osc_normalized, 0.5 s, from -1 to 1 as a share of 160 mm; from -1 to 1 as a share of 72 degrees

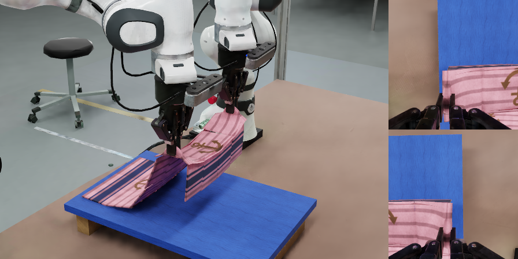R 260 -133 311, 0 -1 -100, 10 -100 1, 11. L 234 137 312, 0 1 -100, 11 -99 -1, 11. Camera 1003 -1040 892, -55 72 -42, 80 60 0

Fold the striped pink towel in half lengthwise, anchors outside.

[0.648, 0.066, -0.442, 0.000, 0.000, 0.000, 1.00, 0.648, 0.068, -0.446, 0.000, 0.000, 0.000, 1.00]
